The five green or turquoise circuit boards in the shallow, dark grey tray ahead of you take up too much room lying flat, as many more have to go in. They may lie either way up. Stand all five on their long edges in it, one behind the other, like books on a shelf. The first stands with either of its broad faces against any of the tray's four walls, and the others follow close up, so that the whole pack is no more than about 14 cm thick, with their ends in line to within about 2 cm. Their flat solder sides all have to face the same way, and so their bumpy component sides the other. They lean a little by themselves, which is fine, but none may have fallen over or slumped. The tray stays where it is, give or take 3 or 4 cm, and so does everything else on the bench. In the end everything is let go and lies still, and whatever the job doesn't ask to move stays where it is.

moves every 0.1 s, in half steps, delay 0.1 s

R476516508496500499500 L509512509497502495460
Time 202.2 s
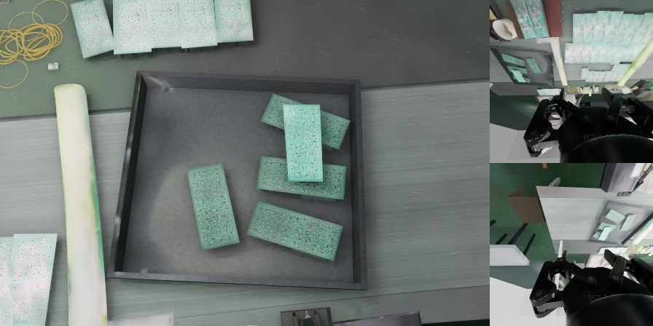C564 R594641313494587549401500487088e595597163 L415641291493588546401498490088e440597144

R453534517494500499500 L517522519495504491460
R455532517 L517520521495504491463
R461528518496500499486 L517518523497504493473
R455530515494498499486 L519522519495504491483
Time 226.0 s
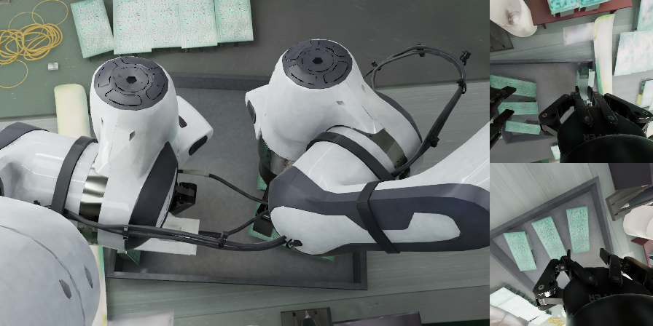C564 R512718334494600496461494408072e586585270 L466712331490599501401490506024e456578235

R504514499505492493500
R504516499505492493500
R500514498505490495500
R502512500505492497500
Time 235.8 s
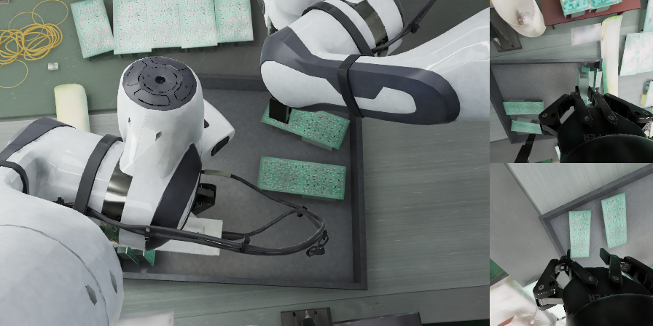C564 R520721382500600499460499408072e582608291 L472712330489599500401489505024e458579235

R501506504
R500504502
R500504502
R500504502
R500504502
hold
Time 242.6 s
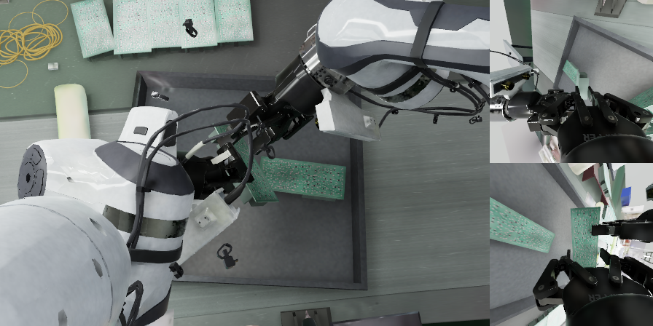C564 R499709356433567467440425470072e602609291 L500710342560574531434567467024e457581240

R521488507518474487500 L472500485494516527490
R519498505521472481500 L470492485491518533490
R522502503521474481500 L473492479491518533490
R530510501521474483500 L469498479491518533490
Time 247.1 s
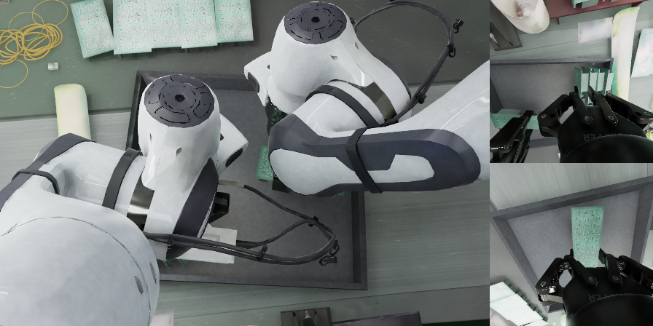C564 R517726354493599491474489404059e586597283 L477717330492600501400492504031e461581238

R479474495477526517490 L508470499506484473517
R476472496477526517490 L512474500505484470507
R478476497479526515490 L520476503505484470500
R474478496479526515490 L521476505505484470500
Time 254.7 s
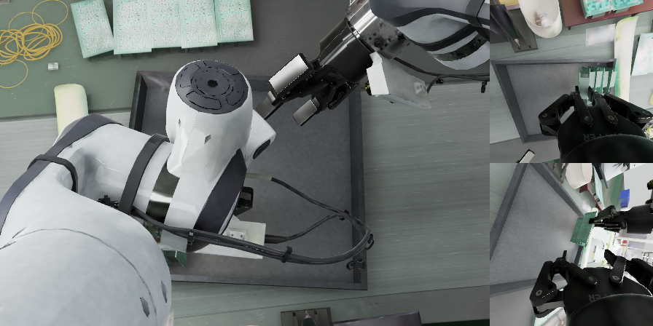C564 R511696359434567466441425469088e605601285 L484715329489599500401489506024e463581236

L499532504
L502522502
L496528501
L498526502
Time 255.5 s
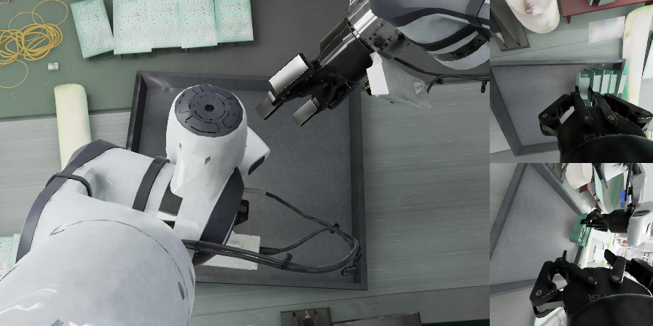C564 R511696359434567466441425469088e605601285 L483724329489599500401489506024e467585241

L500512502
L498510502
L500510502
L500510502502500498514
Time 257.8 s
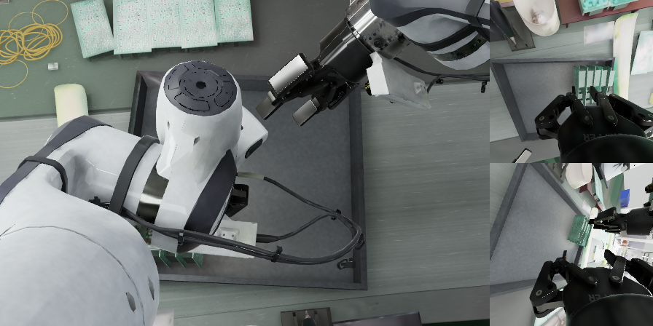C564 R511696359434567466441425469088e605601285 L483708330490600501401490505050e460579235

L500448498498500502538
L500456498500500500529
L499476496500500500520
L499492494500500500511
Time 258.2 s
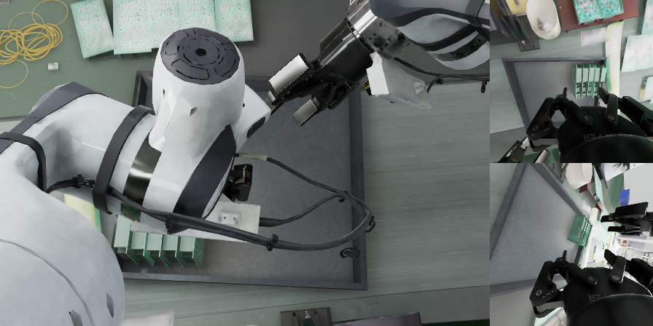C564 R511696359434567466441425469088e605601285 L483699330490600501401490505086e455577231

L497504495
hold
hold
hold
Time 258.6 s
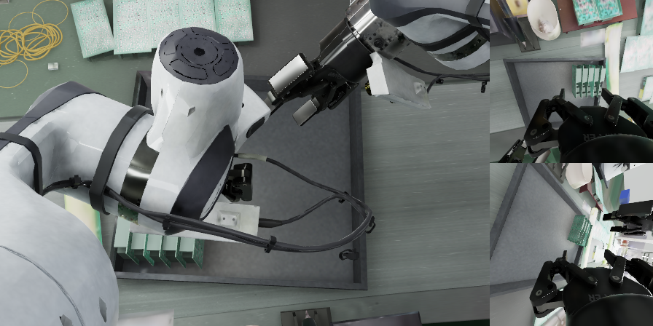C564 R511696359434567466441425469088e605601285 L483700330490599501401490505088e455576231

hold
hold
hold
hold
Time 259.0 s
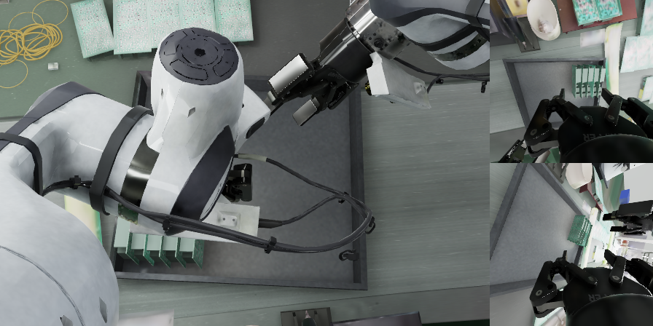C564 R511696359434567466441425469088e605601285 L483700330490599501401490505088e455576230

hold
hold
hold
hold
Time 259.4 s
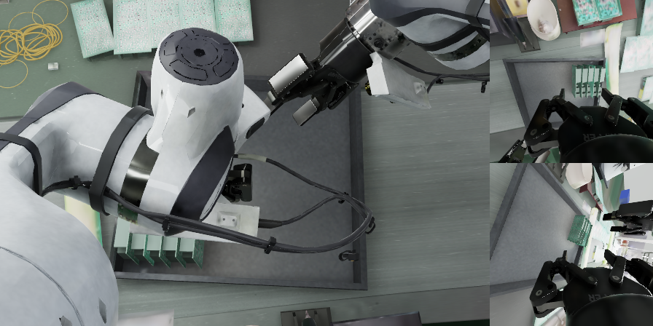C564 R511696359434567466441425469088e605601285 L483700330490599501401490505088e455576230

hold
hold
hold
hold
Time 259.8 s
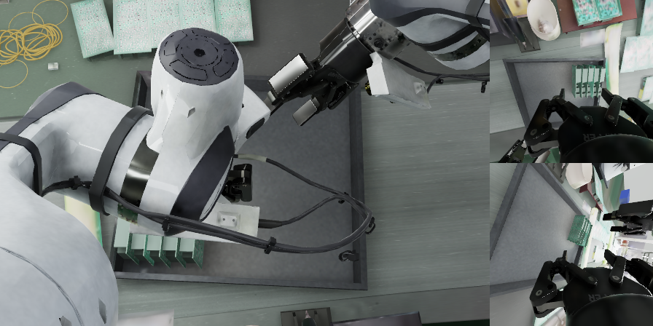C564 R511696359434567466441425469088e605601285 L483700330490599501401490505088e455576230

done
